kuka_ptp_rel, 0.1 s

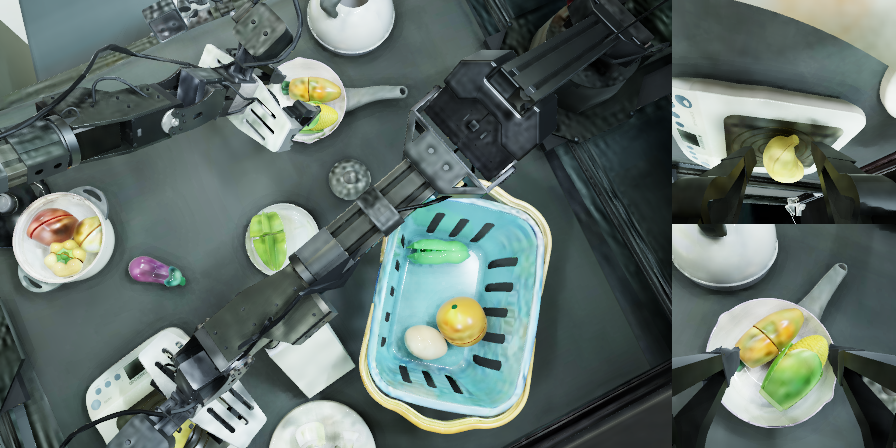R joints 12 23 11 -21 11 13, -113 96 75, -9 71 -70, 95 27 15, 61. L joints 15 54 -47 8 50 -14, 195 -184 62, 24 -48 -84, 91 42 2, 47. Camera 164 11 753, -14 8 -99, 43 90 1

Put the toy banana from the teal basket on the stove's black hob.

L: PTP_REL {A1 -0.10, A2 -2.59, A3 1.17, A4 -0.11, A5 1.40, A6 0.14}
L: GRIP(47.1)
